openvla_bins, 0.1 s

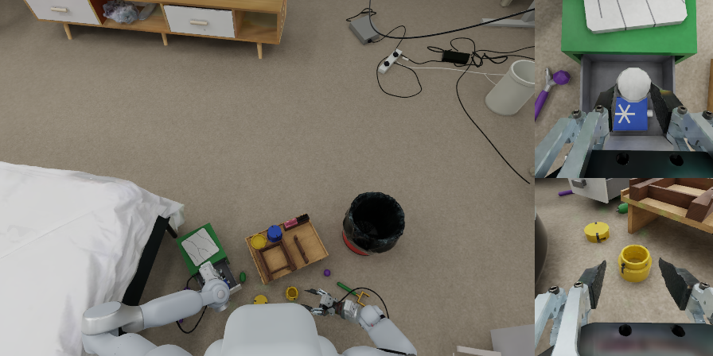R 164 530 1398, -84 -7 54, 39 -78 49, 62. L -237 422 1392, -19 6 98, 87 -45 20, 38. Camera 1562, -1 -50 -87

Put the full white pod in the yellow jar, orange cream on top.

123 122 120 127 120 129 156 135 128 122 128 141 122 0
